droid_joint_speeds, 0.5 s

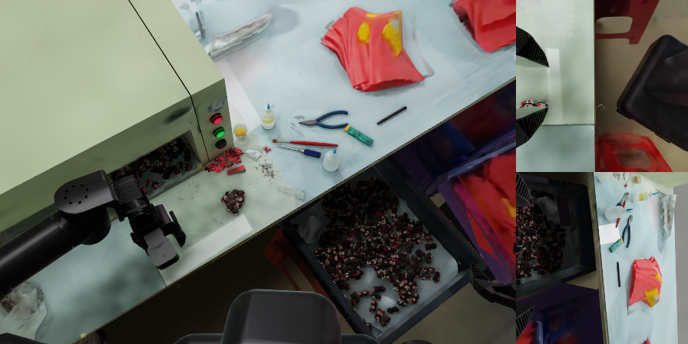R joints 36 -25 -78 -153 -27 69 71, 261 -436 201, 76 31 -58, 39 -92 2, 94. L joints -100 76 -110 -122 1 -15 -78, 306 247 57, -15 -12 -98, -51 86 -3, 44. Camera 51 16 1142, 38 2 -92, 1 -100 -2

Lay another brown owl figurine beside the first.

[0.00, 0.00, 0.00, 0.00, 0.00, 0.00, 0.00, 0.00, -0.33, -0.85, -0.35, 0.23, 0.55, 0.90, 0.41, 0.53]
